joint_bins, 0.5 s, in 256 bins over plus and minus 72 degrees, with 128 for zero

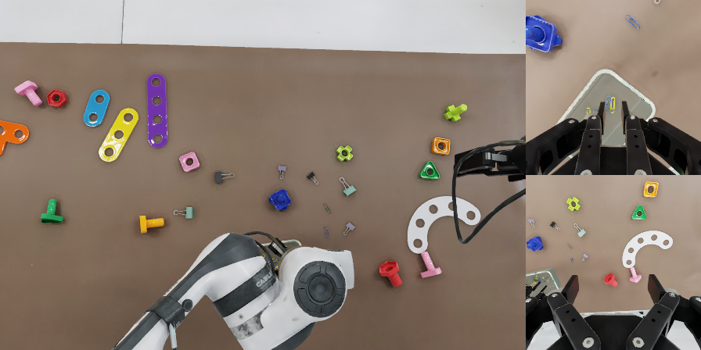R joints 4 -2 0 -96 0 93 10, 539 -356 346, -2 1 -100, -8 -100 -1, 87. L joints -43 15 -14 -111 4 126 -13, 376 -73 95, 1 -1 -100, -68 -74 0, 23. Camera 451 16 883, 15 -3 -99, 1 -100 3

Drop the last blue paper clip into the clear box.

128 128 128 128 128 128 128 255 115 159 139 168 128 120 61 65
